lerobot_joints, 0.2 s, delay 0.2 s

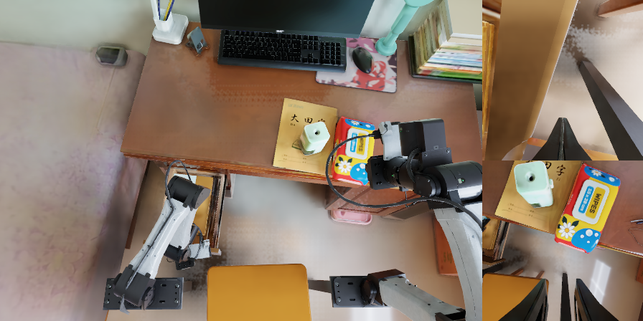R joints 9 73 82 -74 0 1, 275 -266 247, 42 7 -91, 14 -99 -1, 26. L joints -24 183 43 50 1 53, 119 253 -344, -1 -1 -100, -98 -22 1, 0. Camera 42 46 921, 35 -1 -94, -1 -100 0
{"right_j1.pos": 9.2, "right_j2.pos": 73.2, "right_j3.pos": 82.0, "right_j4.pos": -73.8, "right_j5.pos": 0.1, "right_j6.pos": 1.1, "right_grip.pos": 26, "left_j1.pos": -24.5, "left_j2.pos": 183.4, "left_j3.pos": 43.3, "left_j4.pos": 49.8, "left_j5.pos": 0.6, "left_j6.pos": 52.7, "left_grip.pos": 0}

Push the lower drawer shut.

{"right_j1.pos": 9.2, "right_j2.pos": 73.2, "right_j3.pos": 82.0, "right_j4.pos": -73.8, "right_j5.pos": 0.1, "right_j6.pos": 1.1, "right_grip.pos": 25, "left_j1.pos": -20.9, "left_j2.pos": 182.4, "left_j3.pos": 48.0, "left_j4.pos": 56.1, "left_j5.pos": -2.6, "left_j6.pos": 56.3, "left_grip.pos": 0}
